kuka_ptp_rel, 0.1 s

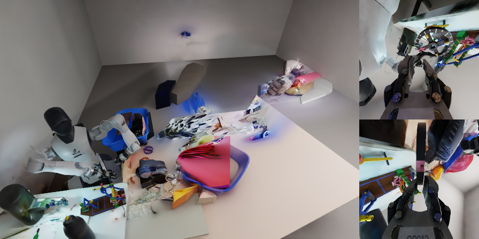R joints -148 88 141 -107 -71 -7 7, 348 177 213, 21 70 -68, -9 71 70, 13. L joints -51 -52 119 -110 -144 44 -71, 270 278 234, 5 -89 -45, 86 27 -43, 22. Camera 1532 217 1658, -66 42 -62, 53 85 0

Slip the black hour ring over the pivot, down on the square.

R: PTP_REL {A1 1.30, A2 -2.97, A3 -4.67, A4 -5.89, A5 -7.60, A6 5.08, A7 6.86}
R: GRIP(0.0)
L: GRIP(22.6)
